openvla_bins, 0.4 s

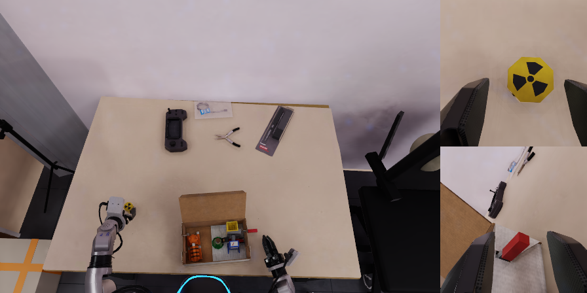R 167 333 989, -29 -83 49, 44 34 83, 38. L -357 237 1047, 5 -26 97, 100 9 -3, 57. Camera 1098, 2 -48 -87

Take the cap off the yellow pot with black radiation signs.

128 128 128 128 128 128 120 128 126 135 128 130 130 181
